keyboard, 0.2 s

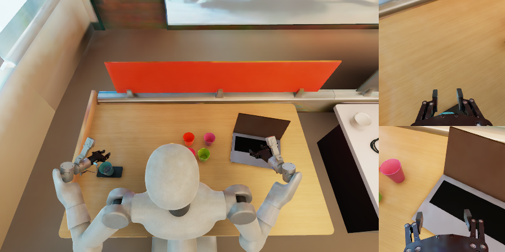R 397 1137 499, -32 59 74, 92 1 39, 71. L -485 1155 480, 36 66 66, 90 -5 -44, 32. Camera 1341, 0 87 50, 100 0 0

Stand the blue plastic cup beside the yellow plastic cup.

L> a14 f13 s8 k4 e2 j1 x3
